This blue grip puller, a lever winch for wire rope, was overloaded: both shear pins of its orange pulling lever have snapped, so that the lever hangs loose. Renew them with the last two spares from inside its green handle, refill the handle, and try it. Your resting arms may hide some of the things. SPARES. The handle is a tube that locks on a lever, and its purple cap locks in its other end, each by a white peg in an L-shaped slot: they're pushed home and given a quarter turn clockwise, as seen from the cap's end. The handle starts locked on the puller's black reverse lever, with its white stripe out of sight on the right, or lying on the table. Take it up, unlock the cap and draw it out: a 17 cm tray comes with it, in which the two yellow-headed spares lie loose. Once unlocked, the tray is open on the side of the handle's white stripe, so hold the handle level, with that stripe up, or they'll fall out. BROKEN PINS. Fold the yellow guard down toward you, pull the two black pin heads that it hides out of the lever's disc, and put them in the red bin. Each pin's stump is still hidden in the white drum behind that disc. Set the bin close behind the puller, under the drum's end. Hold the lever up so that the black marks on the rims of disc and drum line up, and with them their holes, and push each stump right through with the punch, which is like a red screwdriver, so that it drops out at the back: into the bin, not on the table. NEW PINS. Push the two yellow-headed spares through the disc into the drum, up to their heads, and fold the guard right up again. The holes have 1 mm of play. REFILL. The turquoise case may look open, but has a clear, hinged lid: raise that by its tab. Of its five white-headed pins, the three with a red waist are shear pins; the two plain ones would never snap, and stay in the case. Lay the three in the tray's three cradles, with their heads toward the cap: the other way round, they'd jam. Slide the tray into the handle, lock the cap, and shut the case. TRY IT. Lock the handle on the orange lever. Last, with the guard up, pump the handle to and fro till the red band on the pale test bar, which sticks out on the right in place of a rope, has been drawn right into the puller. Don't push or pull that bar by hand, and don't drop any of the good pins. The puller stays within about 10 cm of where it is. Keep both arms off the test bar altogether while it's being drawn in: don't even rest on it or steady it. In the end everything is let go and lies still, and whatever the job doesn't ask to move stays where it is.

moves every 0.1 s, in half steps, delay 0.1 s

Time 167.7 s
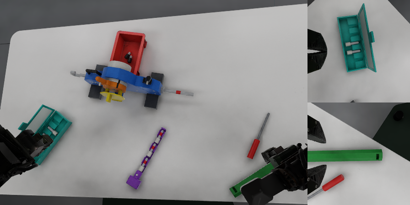C572 R544703249495600497449500586045e578590186 L382687269482597516569501572000e326604210

L402468561504476500500
L425470558504492500500
L459480538
L486490516
L502496504
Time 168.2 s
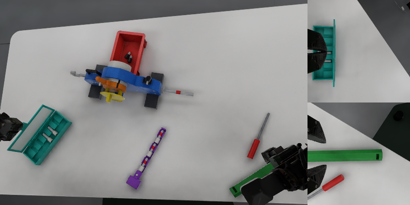C572 R544703249495600497449500586045e578590186 L366682278479597515561501579000e323600206

L502496504
L502496504
L502496504
L502498504
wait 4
L473512523
L444524546
L443544542
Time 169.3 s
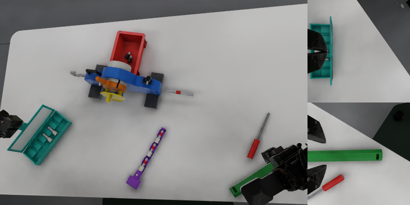C572 R544703249495600497449500586045e578590186 L361684283480597516562500579000e324601206

L463560526
L506540487
L537508460
L562498451
L561508447
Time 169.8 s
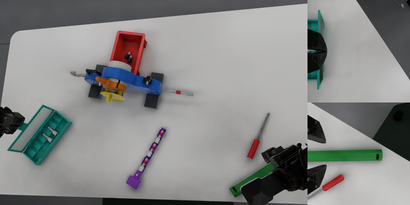C572 R544703249495600497449500586045e578590186 L364689282479596517560499580000e325603208

L561528447
L556542448
L548558453
L539568460
L523564473
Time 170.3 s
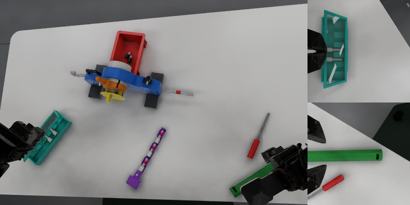C572 R544703249495600497449500586045e578590186 L377699272479596517561499580000e327608210

L512558481
L516506480504502504500
L528460471507504509500
L559460459519524508540
L580480451529544507540
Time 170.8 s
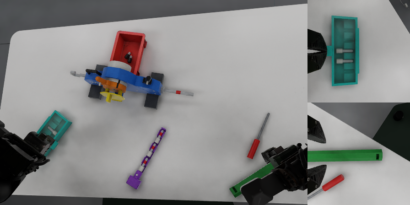C572 R544703249495600497449500586045e578590186 L383698269476593528566495575007e330613212

L585508427525552507540e507526495
L581516429525552507534e511532495
L579516431525552507523
L579516431525550507513
L577518430525550509505
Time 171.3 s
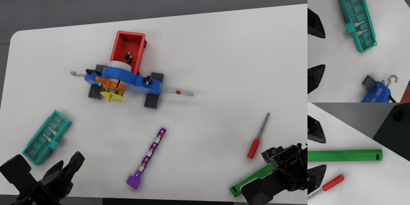C572 R544703249495600497449500586045e578590186 L405697256492578562593483534059e332621210

L574518432527550509500
L574518434527550509500e510544469
L576518436527550509500e508542465
L573514440527548507500
L575512440529550507500
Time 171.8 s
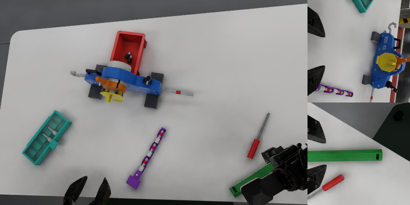C572 R544703249495600497449500586045e578590186 L426698243520558579598488484059e336631205

L575520440529550507500
L575526440529550507500e514530480
L549550457519534506500e515534474
L519570478507514505500
L507544491504506502500
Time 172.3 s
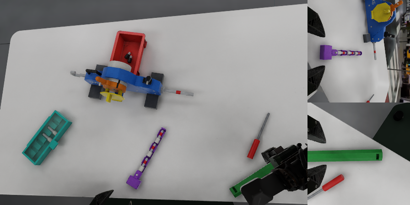C572 R544703249495600497449500586045e578590186 L441707232545543579587500451059e340637203

L503514494
hold
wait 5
R500520502 L510510519
R498542504500498500500 L519520541
R500554500 L524522555
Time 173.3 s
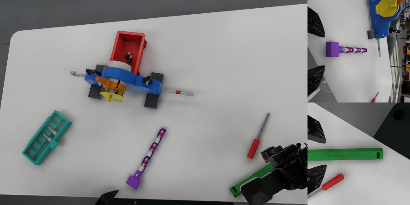C572 R543707250495600498449499586045e577591188 L443711234546543578586500449059e343640203

R500554500 L524522555
R500534498498498498460 L512512534500500500460
R500512496498498498460 L502502516500498500460
R502502498500500500463 L497500506500498500460
R502502500500500500474 L498500504500498500463
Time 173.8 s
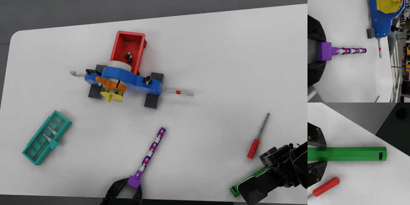C572 R543714250496600497448500585026e576592193 L446714241546543578586500449038e347642206

R500502500500500500474 L500500502500500500463
R500502500500500500474 L500500502500500500463
R500476500 L500480502
R500450500 L500460502
R490410515509500505490 L496434504e466470496
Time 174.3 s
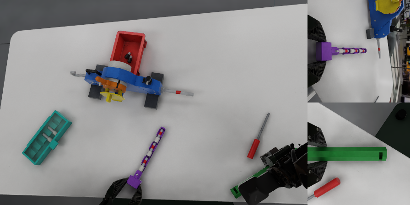C572 R544710248496600496448501585027e577591189 L447710241546543578586500450038e344639206

R480382532517498512490 L494422503500502500490e459462493
R461402562533498524490 L485414510502510498490
R446434586549498532490 L476414513502516498490
R444460582552498534490 L456424519502522500490
R444468580552498534490 L451428521500526498490
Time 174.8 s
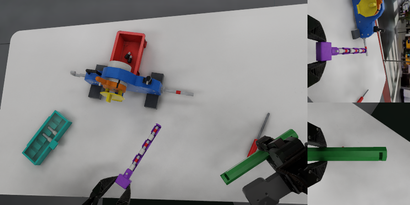C572 R533690265474593528450463578026e579591177 L442691242556542571579499439038e331624202

R447474574548498534490 L438434527502526500490
R449480573547498532490 L438434527502528502490
R449482573547496532490 L446438532502526502490
R447482572547496532490 L457436539504524500490
R448484570547496532490 L489458541506512501490
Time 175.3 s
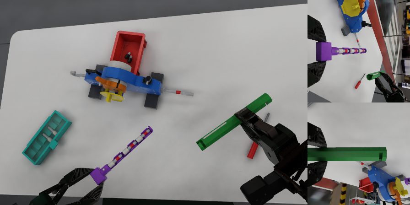C572 R518681286449557564469418548026e578594182 L430677247573543553560498420038e318602189

R446486570547496532490e478534582 L515482542
R448490570547496532490e468552589 L524494517
R447488574546498534490 L507496507
R445492556539498527490
R443494540532498522490
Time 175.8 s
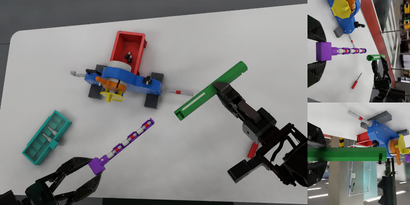C572 R504675304437509577495400507026e571602201 L432675252572542554560500420038e318600188

R453500509517498512490
R461502485
R480498486
R491498495
hold
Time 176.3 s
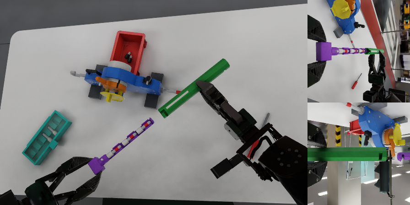C572 R497675304436500577500400500026e567607208 L432675252572542554560500420038e318600189

hold
L504502504500502500490
L505506509500504500490
L509504509
L511502509
L513500510
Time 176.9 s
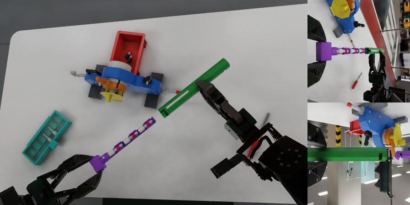C572 R497675304436500577500400500026e567607208 L433675253573542553559500419038e319601191

L513500510
L513500510
L513500510
L513500510
L513500510
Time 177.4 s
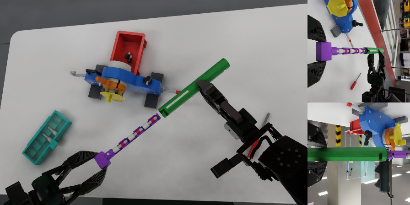C572 R497674304436500577500400500026e567607208 L436675256573542553559500419038e320603194

L513500510
L511500509
R496500496 L513500508
R491500493 L513500510
R489500489 L515498510
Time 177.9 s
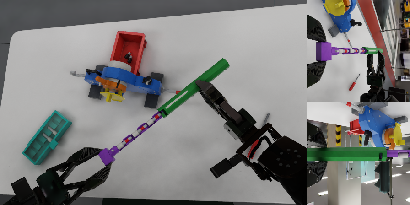C572 R496674304436500577500400500026e567607207 L439676258573542553559500419038e321604198

R489500489 L513500510
R489502489 L513500508
R489502489 L513500510
R489502489 L513500510
R489502489 L513500510
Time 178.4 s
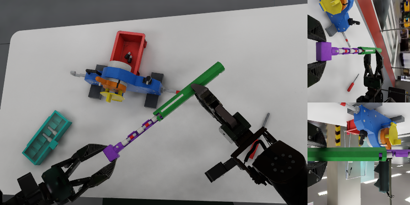C572 R493674302436499577500400500026e567608207 L442676260573542553559500419038e323606201

R489504489 L513500510
R489504489 L513500510
R487504488 L513502510
R487502486 L513502508
R487502486 L513500508
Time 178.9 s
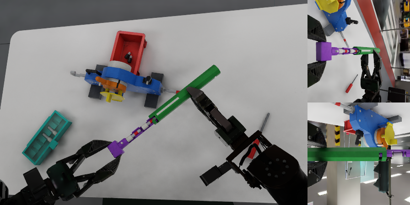C572 R490674299436500577500400500026e567608207 L445676262573542553559500419038e324607205

R489502489 L513500508
R489504489 L513502510
R487504488 L515502510
R485502486 L513502510
R485502486 L513500510
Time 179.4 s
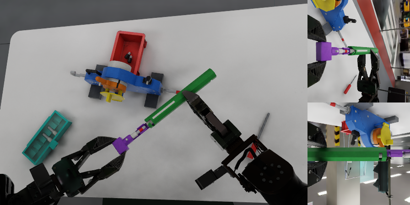C572 R487674297436500577500400500027e567608206 L448676265573542553559500419038e326608208

R487502488 L513500508
R487502488 L513502508
R485502488 L513502510
R485502486 L513502510
R485502486 L511500509
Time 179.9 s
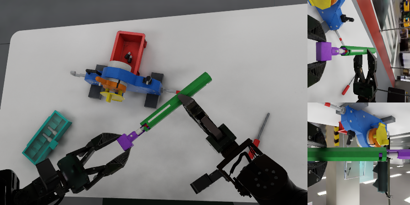C572 R484674295436500577500400500027e567609206 L451676267573542553559500419038e329610212

R485502488 L511502507
R483502488 L513502510
R483502488 L513502508
R484502486 L513502510
R485502486 L513502508
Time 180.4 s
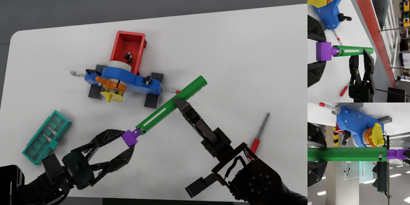C572 R482674293436500577500400500027e567609206 L454676269573542553559500419038e330611214

R487502488 L509502507
R493502493 L504502502
R495500495
R496500498
R496500498
R496500498
R496500498
R496500498
R496500498
R496500498
R500500500
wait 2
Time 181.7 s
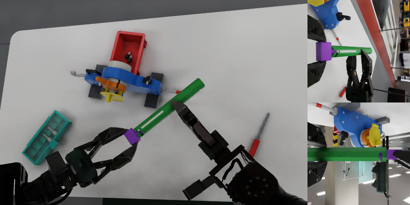C572 R480675292436500577500400500027e567609206 L455676270573542553559500419038e332611216

hold
hold
R500502500491500493490 L500500500509500507490
R500502500480500486490 L500500502520500514490
R502498498476502481490 L502496502526500517490
R502496498474502481490 L502494500526500519490
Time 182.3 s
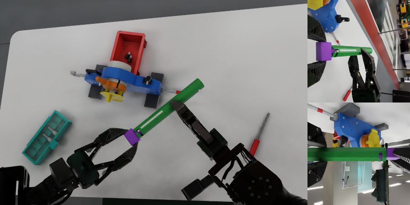C572 R480676292437515576491401512027e569605205 L455677270569542558558515420038e333612217

R502498498474500483490 L502494500526502519490
R504496500476500483490 L504492502528502519490
R502498500474502481490 L502494502528502519490
R502498500474502481490 L504494500526502517490
R502494502476500481490 L504492502526500517490
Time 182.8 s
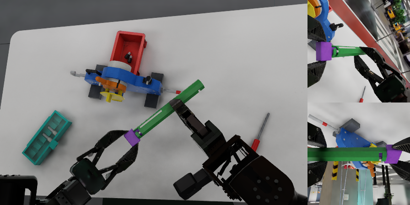C572 R480677291442544569474410535027e571597203 L454677270562540568553543427038e337613221

R504494502476500481490 L504492502528500519490
R504496502474502481490 L504492502528502519490
R502498502474502481490 L502494502528502519490e521518512
R502496502476500481490e492486519 L502492502526500517490e521520510
R502496502478500483490e490490519 L504494500522500515490
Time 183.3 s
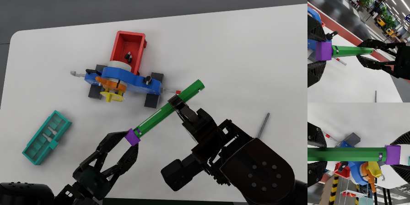C572 R481677291452568555459427554027e570591206 L454677270556533576543568440038e342616226

R502498504489502493490 L504494502513500508521
L502496500506500503521
L502498498502502500519
R504498502 L500500498500502500508
R504498502
